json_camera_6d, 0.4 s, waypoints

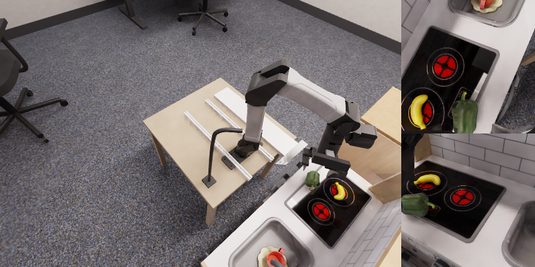R 417 136 725, -10 90 42, -89 -27 37, 74. Camera 743, 0 -56 -83
{"arm": {"position": [0.417, 0.136, 0.725], "rotation": [-0.448, 0.336, -0.828, -0.889, -0.266, 0.373], "gripper": 0.074}}

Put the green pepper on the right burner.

{"arm": {"position": [0.417, 0.172, 0.754], "rotation": [-0.446, 0.340, -0.828, -0.889, -0.279, 0.364], "gripper": 0.074}}
